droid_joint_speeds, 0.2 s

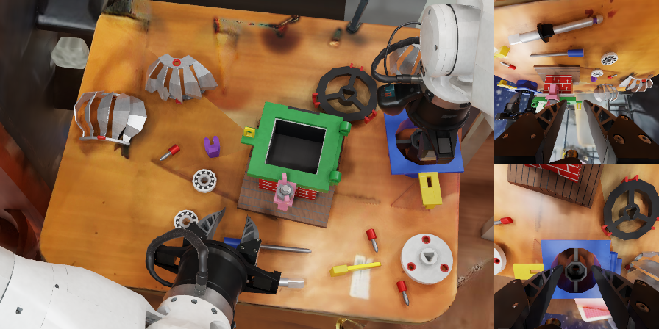R joints -13 -69 -40 -43 37 12 49, 499 -239 49, 0 0 -100, 100 2 0, 51. L joints 22 -65 47 -109 97 34 -70, 365 28 115, 81 -21 -55, 26 97 1, 30. Camera 95 19 924, 39 -1 -92, -2 -100 0

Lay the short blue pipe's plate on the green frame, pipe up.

[-0.08, -0.05, 0.00, 0.13, 0.00, -0.06, 0.00, 0.38, 0.00, 0.00, 0.00, 0.00, 0.00, 0.00, 0.00, 0.64]
